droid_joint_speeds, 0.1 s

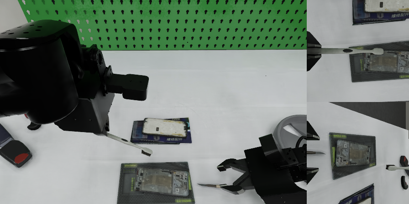R joints -17 -61 55 -96 -26 -5 45, 347 -174 65, 8 81 -58, 100 -10 1, 45. L joints -70 46 -84 -117 -5 67 -82, 418 147 194, -4 -3 -100, -99 10 4, 10. Camera 131 26 580, 70 -2 -71, -2 -100 1

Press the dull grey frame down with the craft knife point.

[0.16, 0.02, -0.19, 0.07, 0.01, -0.07, 0.08, 0.59, 0.00, 0.00, 0.00, 0.00, 0.00, 0.00, 0.00, 0.97]
